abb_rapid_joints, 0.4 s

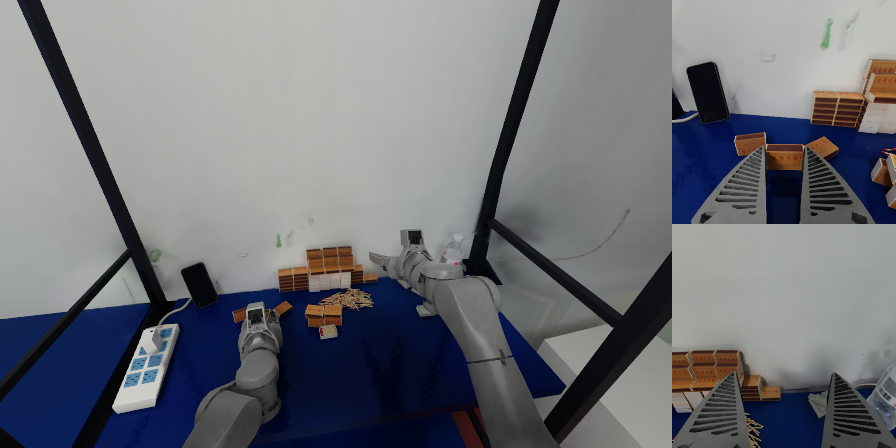R joints -41 -1 -9 -112 6 -57 -7, 733 -144 193, 89 8 -44, 9 -100 0, 119. L joints 61 14 18 -108 -26 23 41, 612 244 55, 86 26 -44, 28 -96 0, 49. Base. Camera 54 25 685, 87 0 -49, 1 -100 1
T_ROB_R: MoveAbsJ [-40.8,-0.9,-8.7,-111.7,6.3,-56.6,-7.2], vmax, fine, tool0;
T_ROB_R: g_MoveTo 119.1;
T_ROB_L: MoveAbsJ [61.1,13.6,17.6,-107.8,-25.9,23.5,40.9], vmax, fine, tool0;
T_ROB_L: g_MoveTo 48.6;
Set_base [0.0,0.0,0.0];

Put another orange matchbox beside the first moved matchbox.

T_ROB_L: MoveAbsJ [61.2,13.4,17.6,-107.1,-25.9,22.5,40.7], vmax, fine, tool0;
T_ROB_L: g_MoveTo 46.1;
Set_base [-0.1,0.1,0.0];
